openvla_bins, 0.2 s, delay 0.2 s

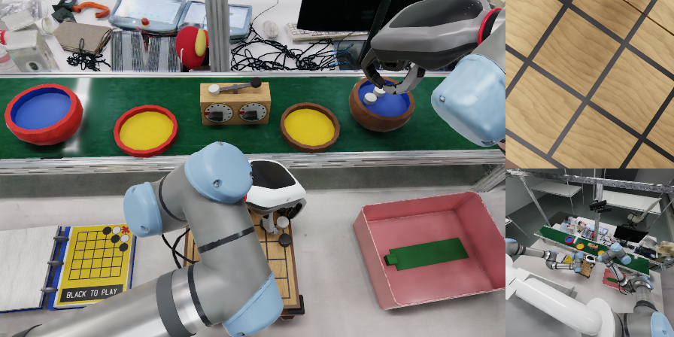R 243 -149 614, -27 61 74, -48 -76 45, 0, tips -37 123 190, -34 137 193, -24 122 123, -45 121 109, -64 116 91. L 69 123 737, 33 80 50, 67 -57 47, 45, tips 39 101 199, 35 159 200, 26 121 120, 47 120 105, 66 113 87. Camera 623, 5 -53 -85

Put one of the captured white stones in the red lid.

128 128 128 128 128 128 0 128 128 128 128 128 128 128 128 128 128 128 128 128 128 128 129 128 127 128 129 128 106 128 128 128 128 128 128 128 128 128 128 128 128 128 128 128
